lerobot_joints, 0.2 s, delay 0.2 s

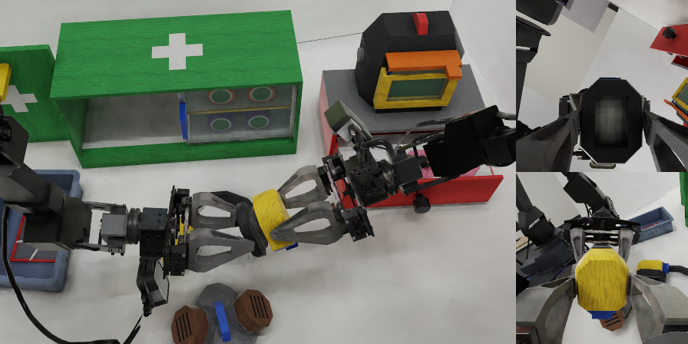R joints 20 13 44 89 68 -118, 235 10 207, -16 94 -30, 89 1 -45, 56. L joints -7 20 54 -93 83 -43, 227 52 193, -6 -99 -12, 89 0 -46, 53. Camera -104 59 826, 55 -4 -83, -7 -100 0
{"right_j1.pos": 19.9, "right_j2.pos": 13.3, "right_j3.pos": 44.3, "right_j4.pos": 89.3, "right_j5.pos": 68.4, "right_j6.pos": -117.5, "right_grip.pos": 80, "left_j1.pos": -6.9, "left_j2.pos": 19.6, "left_j3.pos": 54.1, "left_j4.pos": -93.3, "left_j5.pos": 82.7, "left_j6.pos": -43.5, "left_grip.pos": 77}

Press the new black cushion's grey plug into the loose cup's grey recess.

{"right_j1.pos": 19.9, "right_j2.pos": 13.3, "right_j3.pos": 44.3, "right_j4.pos": 89.3, "right_j5.pos": 68.4, "right_j6.pos": -117.5, "right_grip.pos": 21, "left_j1.pos": -8.6, "left_j2.pos": 18.4, "left_j3.pos": 53.2, "left_j4.pos": -95.3, "left_j5.pos": 82.4, "left_j6.pos": -44.6, "left_grip.pos": 18}
